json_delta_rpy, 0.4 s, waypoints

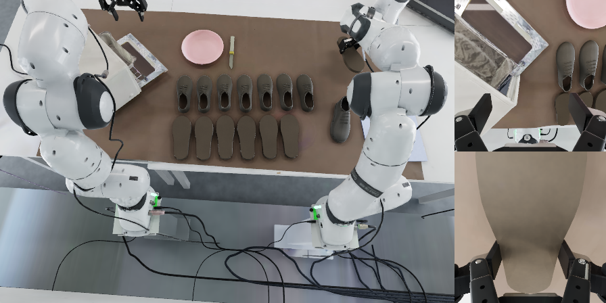R 697 -470 73, 17 6 -98, -34 94 0, 64. L 555 409 332, -8 -3 -100, 0 -100 3, 88. Camera -180 20 1085, 33 2 -94, 6 -100 0

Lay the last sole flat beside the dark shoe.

{"right": {"position": {"x": -78.8, "y": 28.4, "z": 10.8}, "rotation": {"roll": 0.5, "pitch": -1.2, "yaw": 31.5}, "grip": 0.28}}
